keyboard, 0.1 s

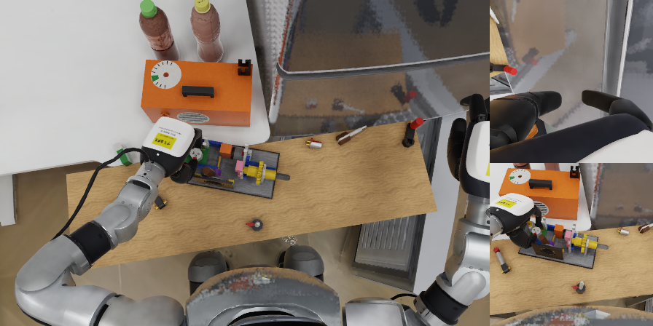R 374 610 220, 1 60 80, -3 -80 60, 24, tips -19 102 187, -19 140 195, -18 100 111, -38 101 108, -57 106 101. L -113 842 200, 36 93 3, 21 -11 97, 26, tips 10 101 189, 12 143 195, 12 102 112, 31 108 109, 49 113 101. Camera 891, 0 98 21, 100 0 0

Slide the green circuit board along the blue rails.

R> z3 L> d1 s1 x26
